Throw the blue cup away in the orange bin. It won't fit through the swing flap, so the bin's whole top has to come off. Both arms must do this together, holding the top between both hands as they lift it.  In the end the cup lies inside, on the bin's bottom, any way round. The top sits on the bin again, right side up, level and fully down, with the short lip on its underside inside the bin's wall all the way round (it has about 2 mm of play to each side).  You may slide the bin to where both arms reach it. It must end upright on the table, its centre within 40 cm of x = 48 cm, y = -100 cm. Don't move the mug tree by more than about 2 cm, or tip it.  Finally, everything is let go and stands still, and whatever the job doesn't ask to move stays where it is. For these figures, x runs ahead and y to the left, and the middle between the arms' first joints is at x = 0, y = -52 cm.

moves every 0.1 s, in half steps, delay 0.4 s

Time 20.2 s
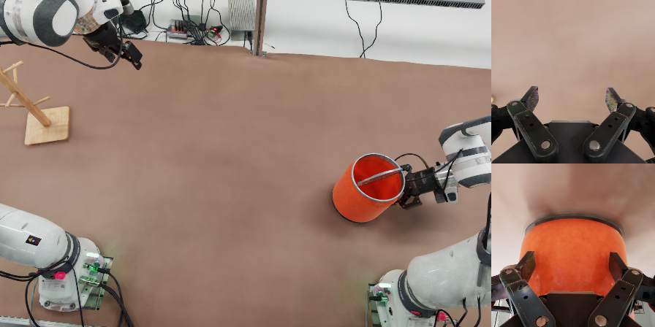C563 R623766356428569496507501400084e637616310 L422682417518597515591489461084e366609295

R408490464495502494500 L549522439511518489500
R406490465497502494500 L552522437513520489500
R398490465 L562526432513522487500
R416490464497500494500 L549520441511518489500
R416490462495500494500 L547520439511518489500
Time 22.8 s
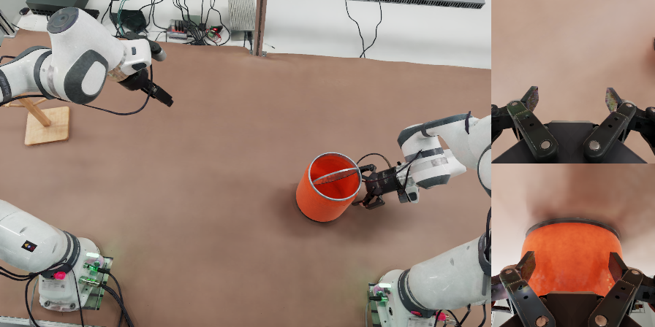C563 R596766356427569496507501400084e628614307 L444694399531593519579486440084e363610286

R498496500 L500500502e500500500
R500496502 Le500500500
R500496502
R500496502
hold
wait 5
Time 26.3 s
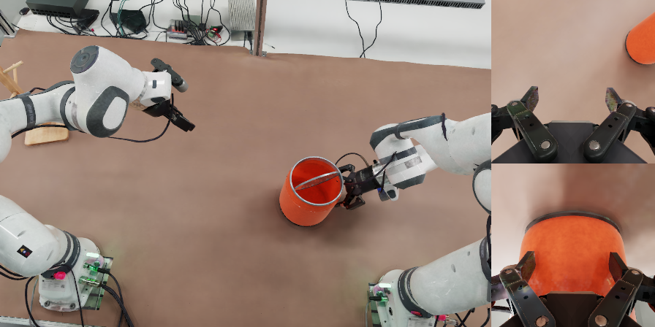C563 R576765353431572490513500401084e622613303 L463703385542588520565486425084e362610287

R446506499 L559538444513520489500
R454506502 L544532456509514493500
R456508502 L544534454511514493500
R460508504 L548534455511516493500
R460508504 L557536446513518491500
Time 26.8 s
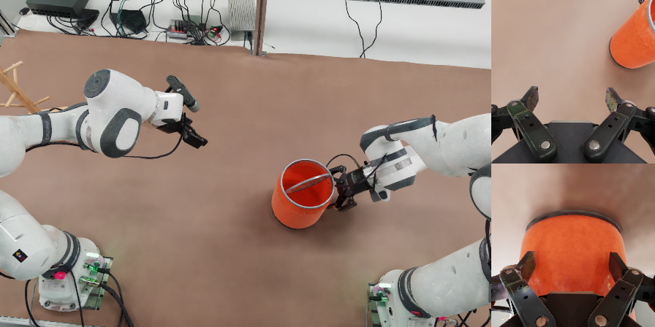C563 R570764351431572489516500401084e620613302 L474708376550585519554487417084e363609291

R464510503 L540530458509514493500
R470508505 L542534458511514493500
R476506506 L546532459511516493500
R483504508 L560532452513520491500
R483504508 L549524463512514495500
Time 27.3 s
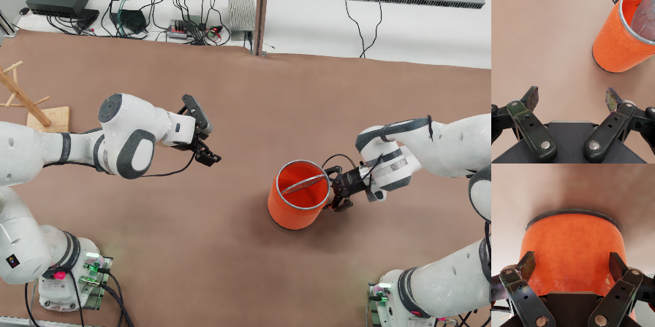C563 R567764351431572489516500401084e619613302 L484714366556581518545489411084e368609296

R493500509 L555526465514514495500
R503494510 L555528469514514495500
R503494510 L544520478512512495500
R513490513 L554526471514514495500
R513492511 L539520484512508497500
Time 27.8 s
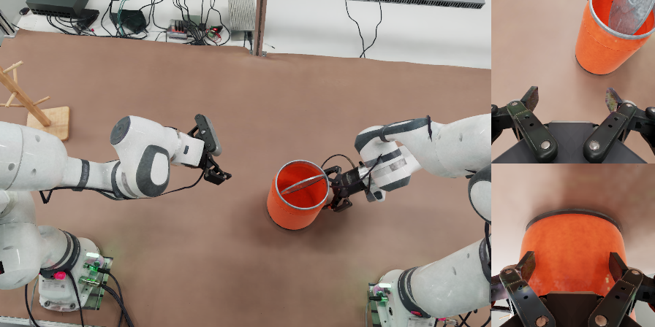C563 R567764351431572489516500401084e619613302 L493720357561578515535491407084e375609302

R523480512 L543522482514512497500
R519482508 L533518489512510499500
R523472508 L542524478514516497500
R522470504499500506500 L540524474512516495500
R516446500499500506500 L546528474510514497500
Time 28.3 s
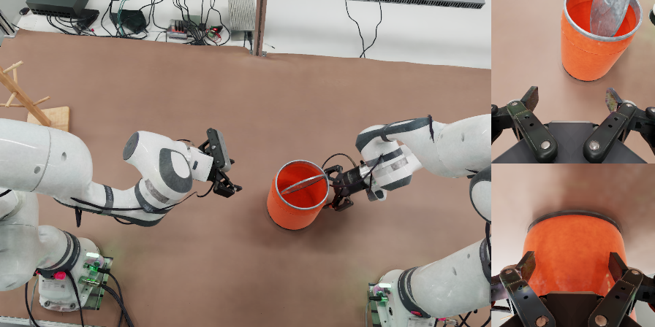C563 R568763352432572489516500401084e620613301 L501724350567573513525494403084e384610304

R510422497499500506500 L548528481508508499500
R504420496499500508500 L539526488504504502500
R501412494499500508500 L540526494
R503416492499500508500 L536526501
R505422491499500506500 L532524503
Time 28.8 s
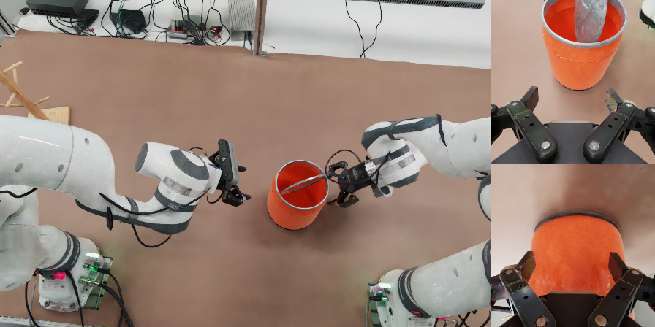C563 R572758354433573489516500401084e623611296 L510728345571570511517498401084e392613306

R505440491499500506500 L524520504
R503450492497500506500 L518518504
R503458492497500506500 L515514507
R503464494497500506500 L513512507
R504468496497500506500 L509510507
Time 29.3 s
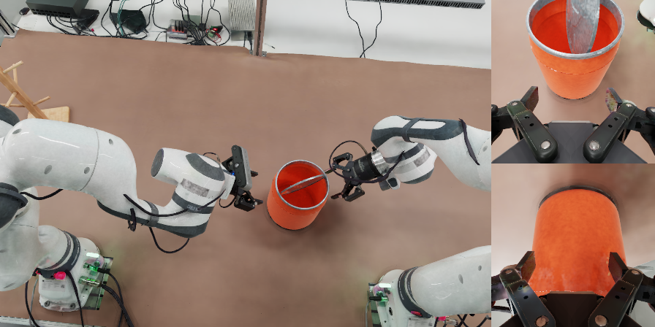C563 R571744354432572489516501401084e628608283 L518731344571570510515498401084e400616307

R504472496 L507510507
R504472496 L505512506
R504474496 L505512506
R504472496 L505512506
R504478496 L501510506
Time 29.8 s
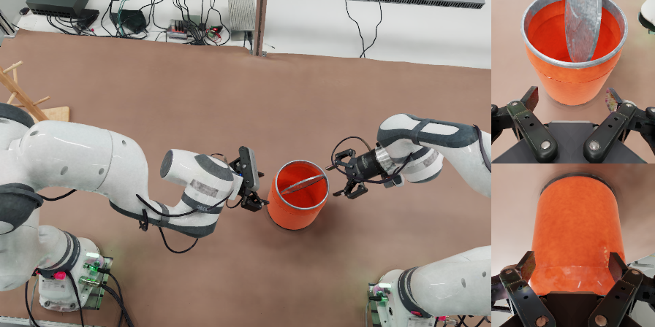C563 R571738354431572490516501401084e630608275 L522733344571569510515498401084e404618308

R506484495 L496508504
R506488495 L492506505504498504500
R506492495 L490504503504498504500
R506494495 L488502503
R506494497 L488502503
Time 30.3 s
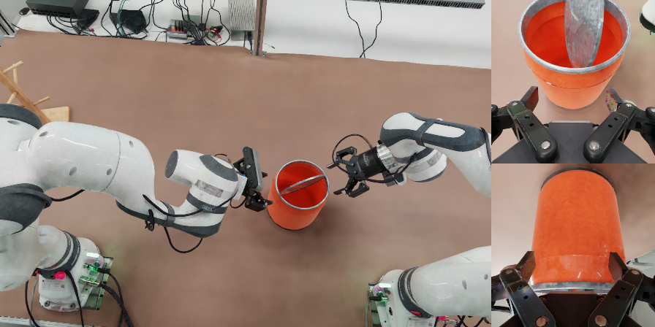C563 R571735354431572490516501401084e631608273 L525734344571569510515498401084e406619308

R504494500 L488504503
R502494502 L488504503
R500496502 L490502501
R498498502 L494502499
R498498502 L496502498
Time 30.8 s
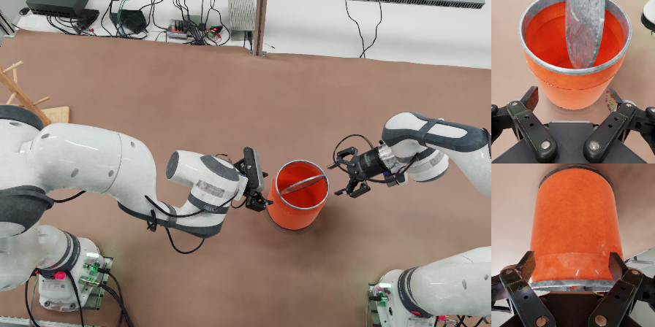C563 R572735353430571489515499401084e631608272 L525734345571569511516500401084e407619308

hold
hold
hold
hold
hold
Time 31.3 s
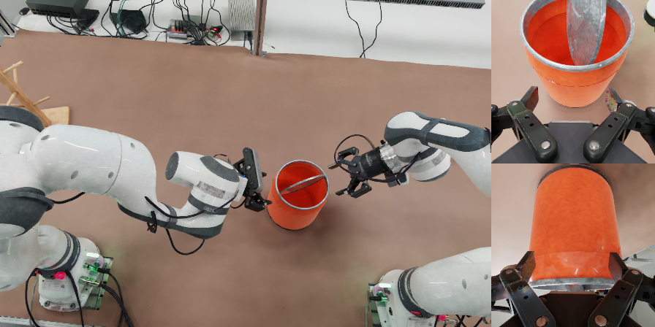C563 R572734353430570488515499401084e631608272 L524735345570570512516501401084e407619307

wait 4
R490502497 L512498499
R481502494 L524498500
R481502494 L526498500
R475502492 L534498501
R471502491 L538500500
R469502491 L538502500
R471502493 L534504501
R474502496 L531504505
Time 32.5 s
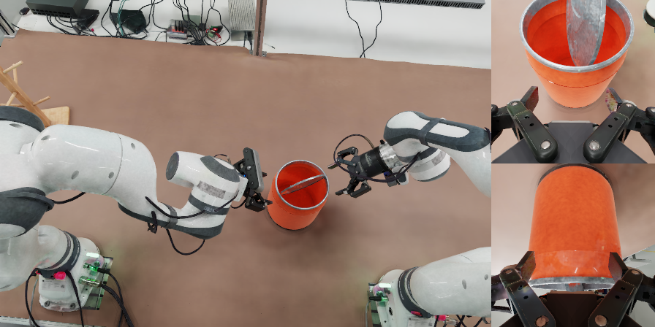C563 R571734352430570488517500401084e631608272 L525734345571570512516501401084e407619307

R474502498500506498500 L527504506
R474502500500506498500 L525502508
R474502500500508498500 L525502508
R474502502500508498500 L525500508
R474502504500508498500 L525500510
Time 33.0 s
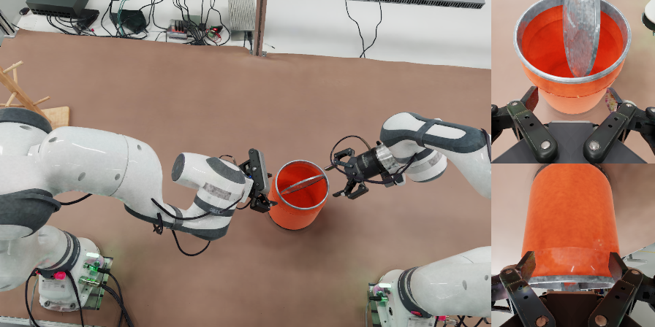C563 R568734351430570486519500402084e631608272 L529735344571570512515501401084e410621307

R478502504500508498500 L523502508
R480502506500510498500 L519502508
R482502506500510498500 L515502507
R484504505500510498500 L515502507
R484504503500508498500 L513500507
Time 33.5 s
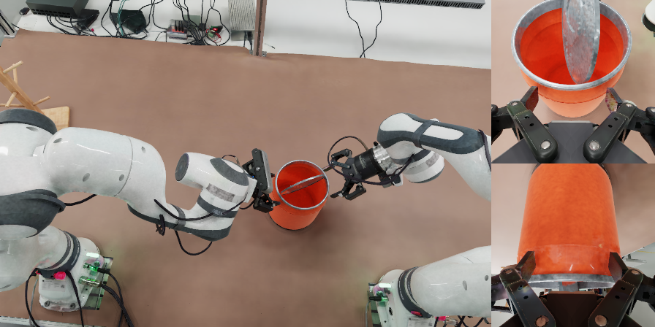C563 R567734350430570486520500402084e631608272 L531734344571570512515501401084e411622307

R484504503500508498500 L513500507
R488504501498506498500 L513502507
R494504499 L509502505
R498504498 L506502503
R498504498 L506502503
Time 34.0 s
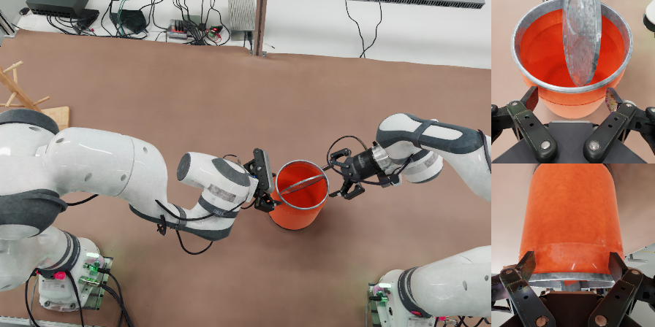C563 R565734351430570488518501402084e631608271 L531734345571570512515501401084e411622308

R496504498 L506502503
R496504496 L506502503
R496504496 L506502503
R496504496 L506502503
R496504496 L506502503
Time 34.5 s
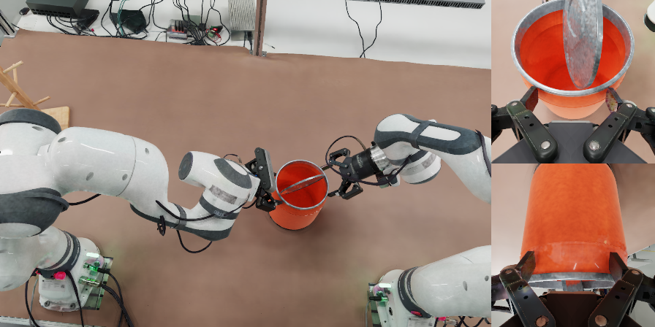C563 R565734351430570488516500401084e631608271 L532735345570570512516501401084e412622309

R496504496 L506502503
R496504496 L506502503
R496504496 L506502503
R496488496 L508486503
R496472496 L508470503
R496442496 L508440503
R495412494 L508410501
R488392503 L505394508497500494500
R484404500 L498402504495502492500
R474402502497494506500 L489398509493502493500
R462428520492492505500 L476420526493504493500
R452446543490492505500 L466436545493504495500
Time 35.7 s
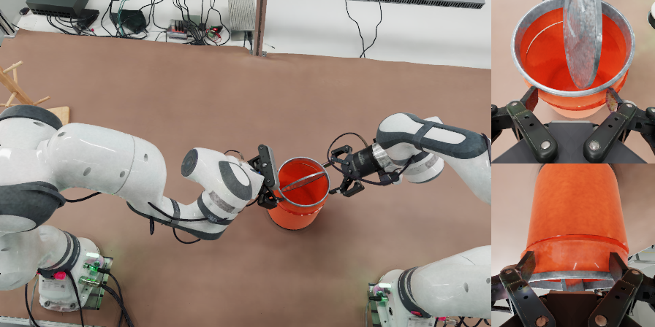C563 R566728353432572491514501401084e632608267 L533729347567573514517503402084e409621310

R453466551490492503500 L467450551493504495500
R450486563490490501500 L464466564496506496500
R446504571490488499500 L460478570496504498500
R448514569488488499500 L460482568500506498500
R447520575488488499500 L457482574500506498500
